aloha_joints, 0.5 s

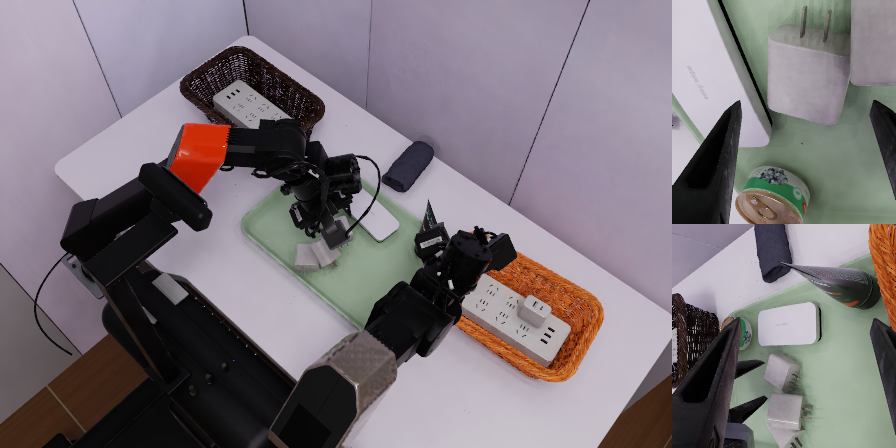R joints 2 83 -62 11 26 40, 357 -257 229, 77 39 -50, -10 -70 -70, 62. L joints -49 140 -138 69 8 67, 338 -22 71, 30 -17 -94, -84 42 -34, 62. Camera -163 -492 1115, 40 37 -84, 68 -74 0
[-0.847, 2.449, -2.415, 1.196, 0.140, 1.171, 0.66, 0.030, 1.452, -1.081, 0.185, 0.451, 0.694, 0.66]

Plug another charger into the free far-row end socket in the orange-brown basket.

[-0.850, 2.448, -2.378, 1.168, 0.149, 1.191, 0.66, 0.039, 1.415, -1.071, 0.175, 0.470, 0.711, 0.67]
